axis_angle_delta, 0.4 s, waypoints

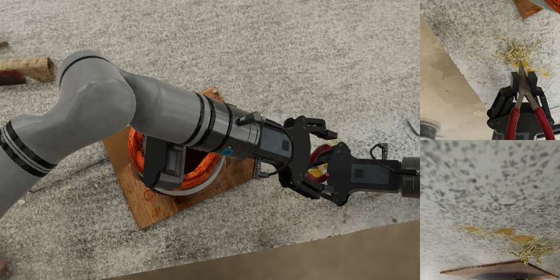R 322 -134 60, 19 89 -40, -98 21 0, 14. L 321 -146 149, -17 -78 -60, 98 -21 0, 65. Camera 215 13 777, 23 -2 -97, -8 -100 0

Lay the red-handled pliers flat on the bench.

right position: 0.0 0.0 0.0; rotation: 0.24 0.78 0.58 0.1; gripper: 0.0
left position: 0.0 0.0 0.1; rotation: 0.41 -0.09 -0.91 0.1; gripper: 6.2
